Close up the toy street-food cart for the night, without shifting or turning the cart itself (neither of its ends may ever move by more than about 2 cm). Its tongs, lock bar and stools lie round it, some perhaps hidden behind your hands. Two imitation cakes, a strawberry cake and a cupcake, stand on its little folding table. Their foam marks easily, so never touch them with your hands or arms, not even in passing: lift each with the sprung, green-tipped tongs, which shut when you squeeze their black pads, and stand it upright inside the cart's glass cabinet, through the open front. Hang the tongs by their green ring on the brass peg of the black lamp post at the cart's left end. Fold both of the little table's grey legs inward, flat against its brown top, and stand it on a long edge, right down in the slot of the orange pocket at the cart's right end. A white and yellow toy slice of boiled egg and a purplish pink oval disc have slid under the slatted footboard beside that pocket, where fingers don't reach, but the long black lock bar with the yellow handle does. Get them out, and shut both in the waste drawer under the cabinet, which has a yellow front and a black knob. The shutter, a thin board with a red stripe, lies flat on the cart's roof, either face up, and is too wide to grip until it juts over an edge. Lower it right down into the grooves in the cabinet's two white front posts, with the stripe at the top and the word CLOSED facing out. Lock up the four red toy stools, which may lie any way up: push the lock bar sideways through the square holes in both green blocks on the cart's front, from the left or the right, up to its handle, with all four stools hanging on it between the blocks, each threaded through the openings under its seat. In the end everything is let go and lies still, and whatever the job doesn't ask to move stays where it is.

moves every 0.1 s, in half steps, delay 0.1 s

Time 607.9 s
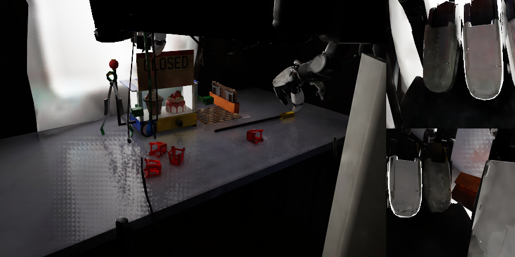C523 R587591523484598508544514411035 L473538488559575530455500589004

L504520498491500508500
L500500500500500500500
L500500500500500500500
hold
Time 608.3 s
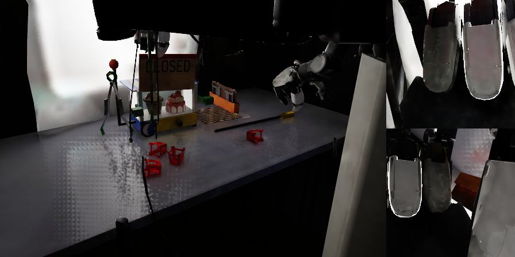C523 R587591523484598508544514411035 L474540488557577528456500590004

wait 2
L498502499
L498504499501500498500
L495508496502500497500
L492512497503500492500
L491512496504500491500
L489512495506500492500
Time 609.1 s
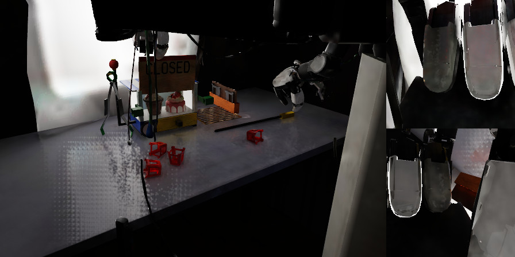C523 R587591523484598508544514411035 L474542488559575529456501590004

L492512497
L494514498
L497508500
L500508500
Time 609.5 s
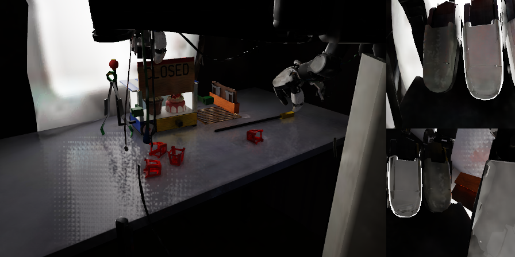C523 R587591523484598508544514411035 L473544487562573530455501589004

L499508502
L500506500
hold
hold
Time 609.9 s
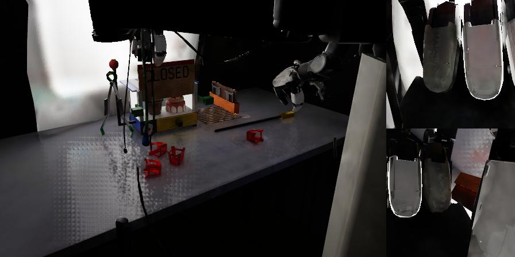C523 R587591523484598508544514411035 L473546487562573530455501589004

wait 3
L499504502
L499510502
L500514500
L500516500
